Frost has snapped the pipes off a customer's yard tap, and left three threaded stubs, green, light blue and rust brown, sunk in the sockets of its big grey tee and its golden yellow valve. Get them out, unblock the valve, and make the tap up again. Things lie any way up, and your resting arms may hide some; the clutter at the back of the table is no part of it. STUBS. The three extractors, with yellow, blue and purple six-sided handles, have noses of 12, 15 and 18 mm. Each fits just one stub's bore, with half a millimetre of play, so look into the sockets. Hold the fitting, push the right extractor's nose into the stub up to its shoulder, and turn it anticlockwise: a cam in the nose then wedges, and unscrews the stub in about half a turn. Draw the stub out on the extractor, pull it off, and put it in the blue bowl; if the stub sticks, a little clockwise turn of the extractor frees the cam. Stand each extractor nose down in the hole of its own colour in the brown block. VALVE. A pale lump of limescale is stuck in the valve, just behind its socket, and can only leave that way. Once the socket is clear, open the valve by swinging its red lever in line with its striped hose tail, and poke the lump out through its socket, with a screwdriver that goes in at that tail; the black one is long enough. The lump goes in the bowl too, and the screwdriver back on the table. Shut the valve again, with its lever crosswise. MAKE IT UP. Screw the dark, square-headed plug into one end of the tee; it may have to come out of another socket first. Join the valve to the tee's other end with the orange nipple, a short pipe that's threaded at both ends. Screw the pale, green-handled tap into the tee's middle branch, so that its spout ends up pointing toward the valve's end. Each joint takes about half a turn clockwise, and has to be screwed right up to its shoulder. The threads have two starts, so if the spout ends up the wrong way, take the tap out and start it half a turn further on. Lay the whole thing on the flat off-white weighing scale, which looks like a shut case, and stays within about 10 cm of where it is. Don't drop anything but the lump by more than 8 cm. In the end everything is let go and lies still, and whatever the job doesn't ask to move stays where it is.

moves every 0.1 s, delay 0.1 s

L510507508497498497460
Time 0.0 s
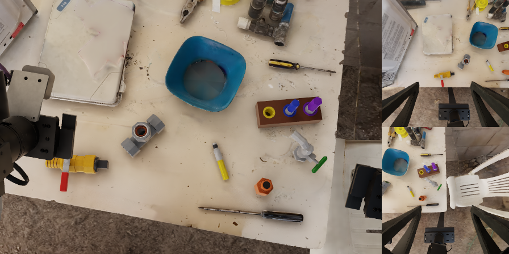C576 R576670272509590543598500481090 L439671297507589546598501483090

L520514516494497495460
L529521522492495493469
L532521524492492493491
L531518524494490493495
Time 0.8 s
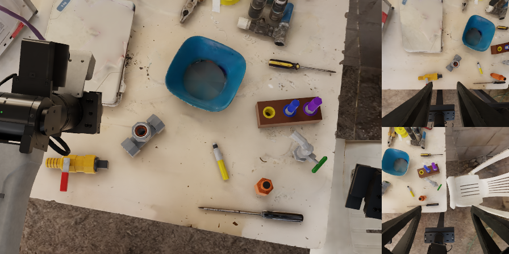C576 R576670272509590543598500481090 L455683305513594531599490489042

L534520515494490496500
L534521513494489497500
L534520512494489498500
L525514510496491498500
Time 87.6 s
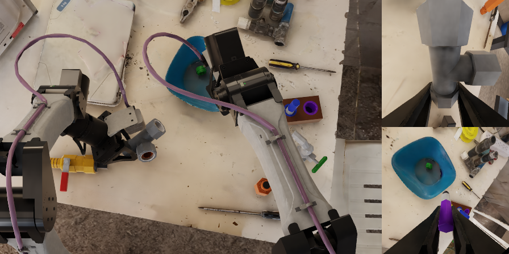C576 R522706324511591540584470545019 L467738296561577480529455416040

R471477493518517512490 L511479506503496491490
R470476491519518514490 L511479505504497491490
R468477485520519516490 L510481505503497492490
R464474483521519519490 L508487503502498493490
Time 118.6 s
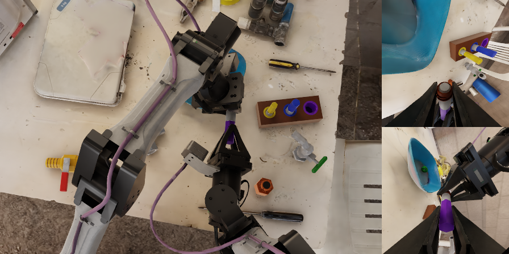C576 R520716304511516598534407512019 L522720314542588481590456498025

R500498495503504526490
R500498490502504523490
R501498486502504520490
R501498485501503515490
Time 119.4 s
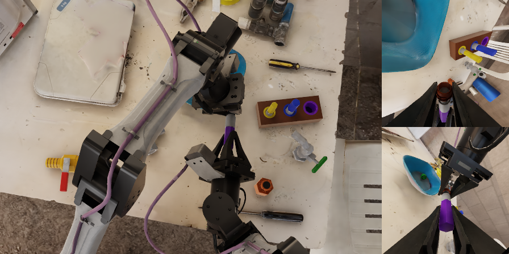C576 R519715301512516598561421505019 L522719314542588480590456498025

R501497489501501508490
R502497490501501507490 L499502499
R501497490501501507490 L498502498
R502497491500501505490 L498502498
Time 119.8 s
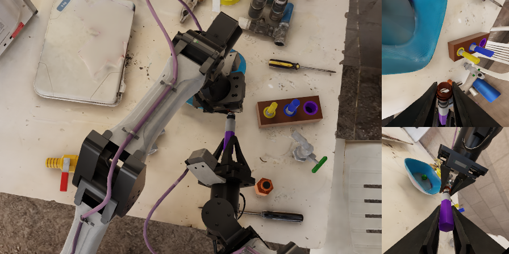C576 R519715298512516598566425504019 L523719314543588481590456497025

R502497493500500504490 L498502498
R502498494 L498502498
R502500495 L498502498
R502501495 L499502499
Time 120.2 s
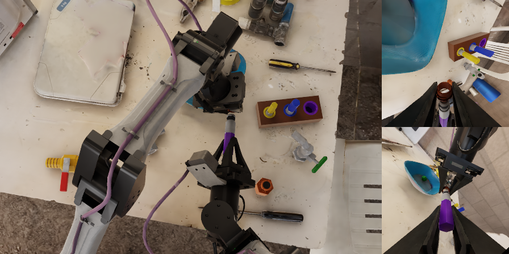C576 R519714298512515598568427503019 L523719314543588481590456497025

R502501495 L499502499
R501500496 L499502499
R500499497 L499502499
L499502499
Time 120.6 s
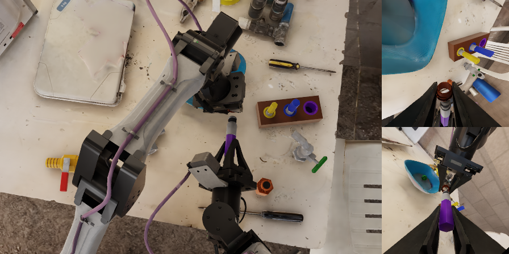C576 R520714297512516598569427503019 L523719314543588481590456497025

L499502499
L499502499
L499502499
L499502499
hold
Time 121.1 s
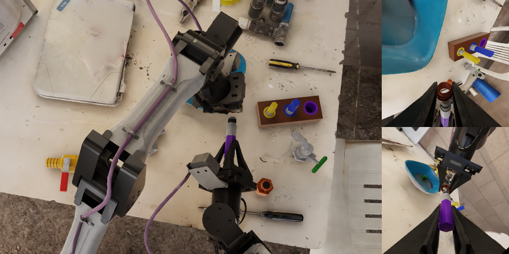C576 R520714296512516598569428504019 L523719314543588481590456497025

hold
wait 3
R505502509498502497490 L494497508502498500490
R510503519496504493490 L487495516504496501490
R516502531494506490490 L479493525505493502490
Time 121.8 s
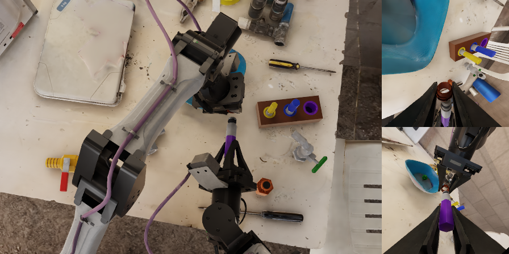C576 R520715296513517598568427504019 L522720315543589481590456498025

R518500541492506488490 L475491530507491502490
R514502535492504488490 L480490526507493501490
R513504534489502487490 L482490526507493502490
R515506534487501486490 L482490526508492502490
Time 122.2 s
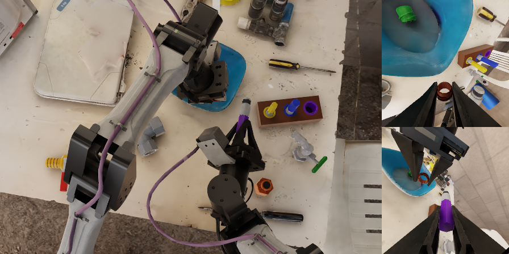C576 R527712307523520595563422501019 L514720322540590487591460504025

R517503539486502486490 L479491530508491502490
R513505529489501489490 L485491524507493501490
R513507528487499489490 L482491526508492502490
R517510529485499488490 L480492528508492502490
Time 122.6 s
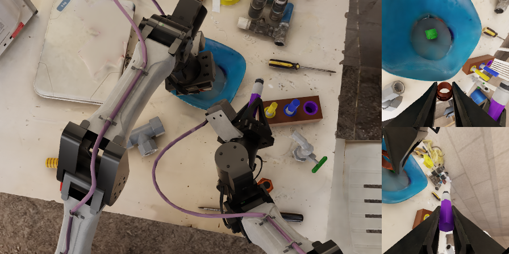C576 R533709317529525592556417505019 L507721328538592493592463510025

R516507530486499489490 L481492527508492502490
R522505533484498489490 L474492531509490503490
R523509532480496488490 L471492534510489503490
R518511528481496489490 L477491530509491503490
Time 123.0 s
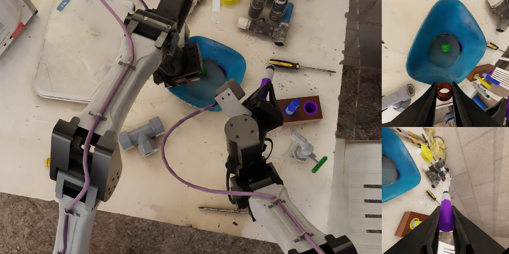C576 R539708326533532589548414513019 L499722334535594500592466517025

R518514525479494489490 L477489530510492503490
R518519522476493489490 L478487531510492503490
R517520521474491490490 L483486530511493503490
R517519518475491492490 L486485529511494503490
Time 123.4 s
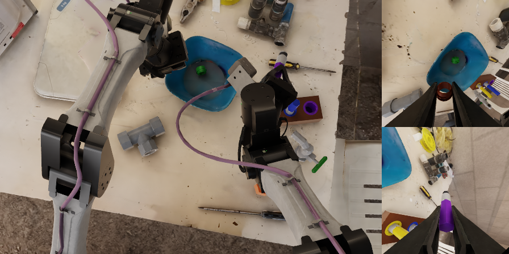C576 R546708334534544583540413529019 L491721341531595508592468523025

R515521513474490493490 L493486525511497503490
R512524509473489493490 L499485522511498503490
R510525506473489494490 L505486520511500503490
R509525503473489495490 L509486518510501503490
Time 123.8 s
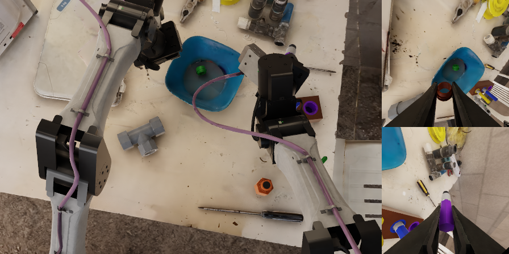C576 R551709340532558575533419548019 L488718346528595515592469524025

R509525499473488497490 L516486515510503503490
R509524497472488498490 L523488511509505503490
R509523493472488499490 L528493505507507504490
R508523490473488500490 L529496503506508504490
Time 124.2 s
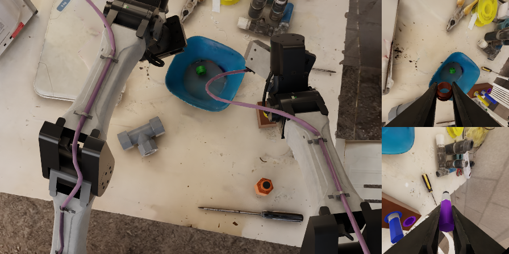C576 R555712342528572564526430567019 L491715348525594521593470520025

R508522485473488501490 L529501500505509505490
R509522482472487502490 L529504497504509505490
R511520479471488503490 L530507494503510506490
R512518475471488504490 L531509493503511506490
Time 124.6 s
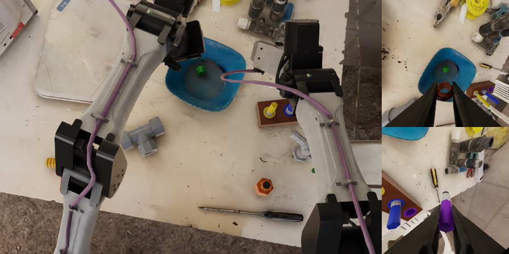C576 R558714341522583551520445581019 L499716347523595521596474512025

R513517469471488505490 L529511493503510506490
R513516465470488507490 L527513493502510506490
R513516461470489508490 L522512495502508506490
R511516460472491509490 L518511498503507506490
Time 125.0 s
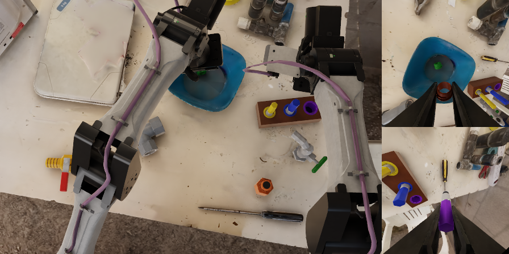C576 R563713337516592535514463592019 L508721343520596519598479503025

R508516460474492508490 L513507499503505505490
R504516463477493508490 L509503501504504504490
R501515469480494508490 L508501503504504503490
R501515472483495508490 L507501504503503503490
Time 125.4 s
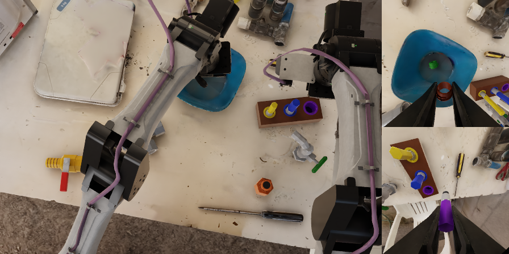C576 R567714330510598519511480597019 L511724341516597518599483499025

R501514475484496507490 L507501503503503502490
R501513477486497506490 L507502503503503502490
R501512479487497506490 L507501502503503502490
R501511479487498506490 L507501502503503502490
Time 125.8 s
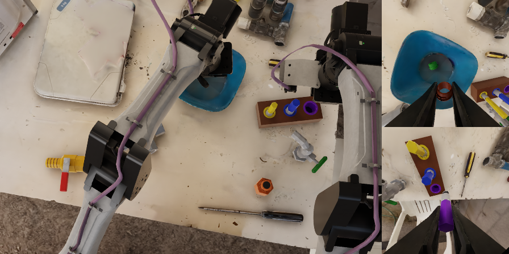C576 R569715326507599511510488599019 L511725341515597519599485499025

R501511481487498506490 L507501502503503502490
R500511484489498506490 L507501502502503501490
R498511485490498505490 L506501502502503501490
R497510485491498505490 L506501503502503501490
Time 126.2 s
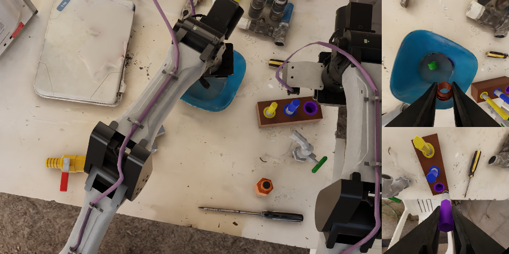C576 R570716324505600507509492599019 L512725341514597519599486498025

R497510487492498505490 L506499503503502501490
R497510488492498504490 L505498502502502500490
R498508489493499504490 L504498502
R499505492495499502490 L502498503
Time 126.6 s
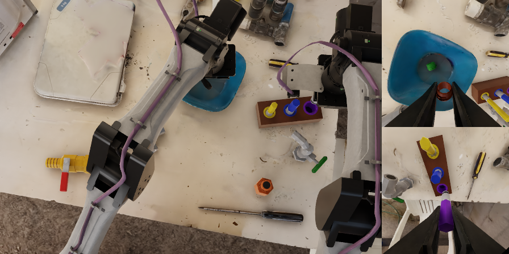C576 R569717322502600503508496600019 L513726341514597519599487496025

R499501495497500501490 L501499502
R499499498
hold
hold
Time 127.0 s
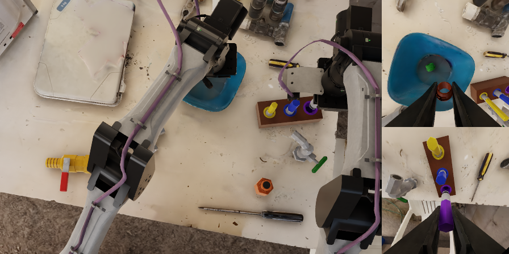C576 R569718320501600500508500600019 L513725341514597520599487495025

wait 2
R500503501 L498509500
R501505502501499500490 L496518500
R501507503 L496527500
R501510505 L499526502
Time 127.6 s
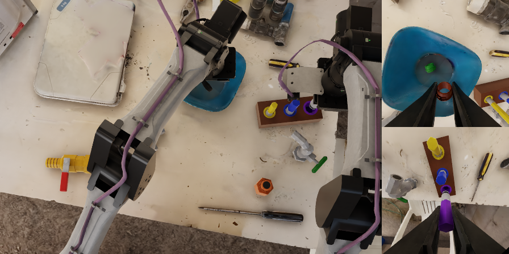C576 R569718320501600500508500600019 L512731340513598518599488495025

R501509504 L502512506504499498490
R500510503 L503506509505499497490
R500510502500498499490 L504505509505499497490
R500508501 L502503506504499498490
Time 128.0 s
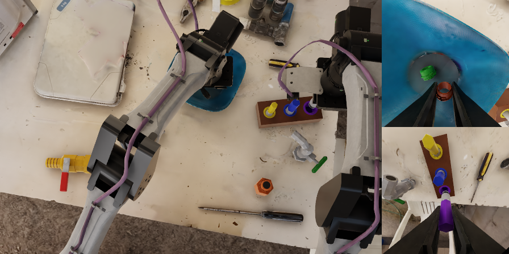C576 R569720321501600501508499600019 L512739340512598517599488495025

R501508501 L501500504503499498490
R502510501 L501497505503499498490
R501512500 L501495504
R501512500 L500493504
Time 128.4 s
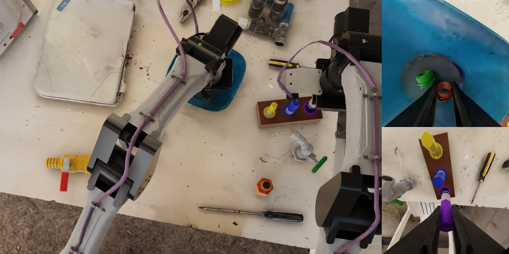C576 R569721321501600500507500600019 L512742340513597519599488495025

R501512501 L500493503
R502512501 L499493502
R501509502 L499493502
R501508502 L499493501
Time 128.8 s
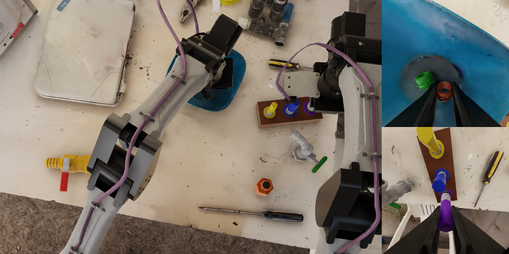C576 R569725321501600499507501600019 L513742341514597519599487495025

R501506503 L499493501
R502508501 L499493501
R502506501501500499490 L499493501
R502504501 L499493501
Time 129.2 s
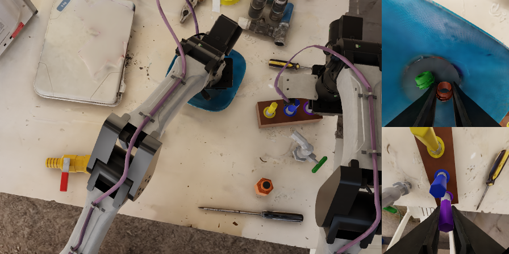C576 R569728321501600499507501600019 L513742341514597520599487495025

R501502501 L499494501
R501502501 L499494501
L499495501
L500497501
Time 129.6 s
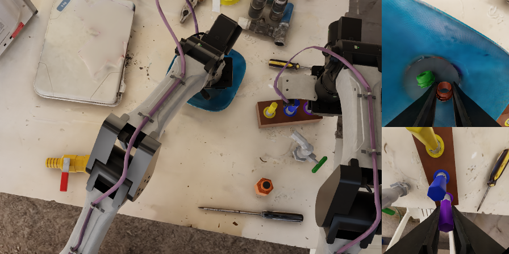C576 R569729321501600499507501600019 L513741341514597521599487495025

hold
hold
hold
R501498501
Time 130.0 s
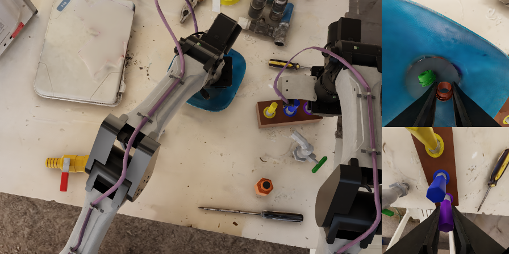C576 R569730321501600499507501600019 L512741341514597520599487495025

R501497501
R501497501
R501497501
R501497501
R501497501
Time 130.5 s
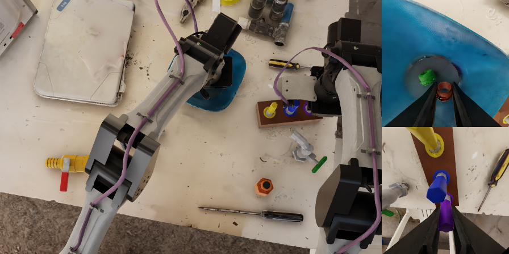C576 R569730321501600499507501600019 L512740341514597520599487496025

R501497501
R501497501 L500502499
R500498501 L500503499
R500497500 L500503499
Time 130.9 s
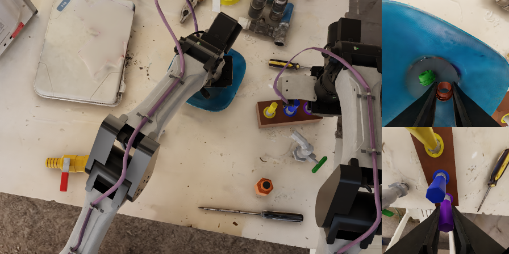C576 R569730321501600499507501600019 L513740341514597521599486496025

R500497500 L500503499
R500498500 L500503499
R500498500500500500516 L500503499499500501516
R500498500500500501516 L500503499499500501516
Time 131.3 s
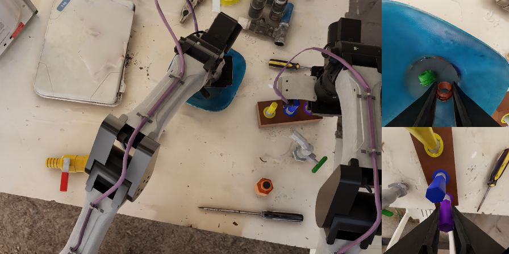C576 R569730321501600500507500600019 L513740341514597521599486496027

R500498500500500501514 L500502499500500501512
L500503499
L499503499
L499503499
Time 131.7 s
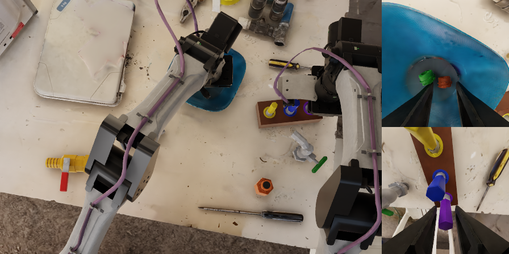C576 R569729321501600500507500600033 L513740341514597521599486496040

L499503499
L500503499
R500494500 L500494499
R500488500 L500486499
R497478499499499500500 L498470499499501500500
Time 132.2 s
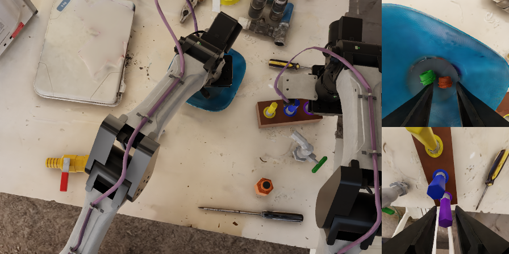C576 R569728321501600501506499600033 L512739341513597521599487496040

R495473497499498500500 L498456500500502500500
R482476493497493500500 L488454495499507502500
R470482489496489500500 L478459489498512505500
R471491490496489500500 L477472487497512505500
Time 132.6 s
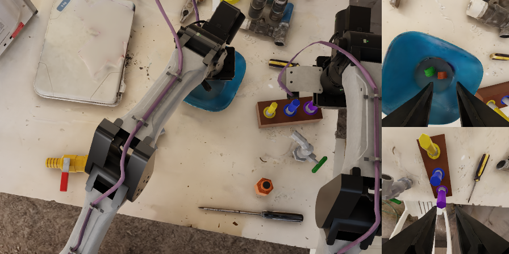C576 R568719322501600503504497600033 L512730342513597521599488494040

R472495491497490500500 L470471486498516506500
R479496493498491500500 L465469484500521506500
R486497495499494500500 L471474484500519505500
R493499495499496500500 L470474484500520505500
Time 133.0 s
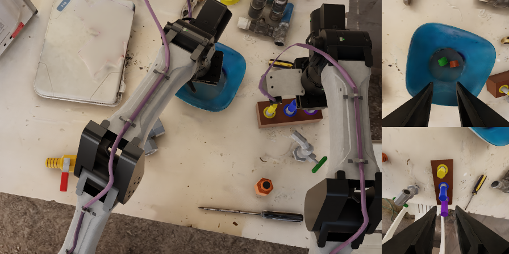C576 R559717321501600501493499600033 L503726338509598515598494481040

R496501496 L469476484500523505500
R496503496 L463479476499526506500
R496504496 L459478473498528506500
R497504496 L470479481500522504500
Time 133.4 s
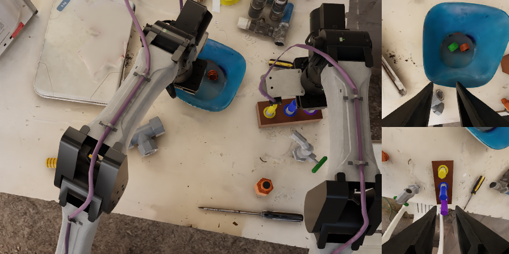C576 R558716321501600501491499600033 L493722332506599511593499462040

R497503497 L473484481500523503500
R499501499 L472493477499524503500
L476496478499521503500
L475497479500521502500
